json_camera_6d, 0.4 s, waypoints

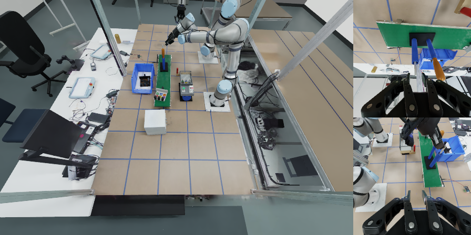R 39 -974 1311, -5 82 58, -100 -5 -2, 37. L -101 -749 1227, -74 37 56, 7 87 -48, 38. Camera 1032, 5 -49 -87
{"right": {"position": [0.039, -0.974, 1.311], "rotation": [-0.011, 0.577, -0.816, -0.999, -0.049, -0.021], "gripper": 0.037}, "left": {"position": [-0.101, -0.749, 1.227], "rotation": [0.670, 0.315, 0.672, 0.070, 0.875, -0.479], "gripper": 0.038}}

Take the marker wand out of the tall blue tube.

{"right": {"position": [0.039, -0.974, 1.311], "rotation": [-0.011, 0.577, -0.817, -0.999, -0.049, -0.021], "gripper": 0.036}, "left": {"position": [-0.137, -0.729, 1.255], "rotation": [0.670, 0.315, 0.672, 0.079, 0.870, -0.486], "gripper": 0.038}}
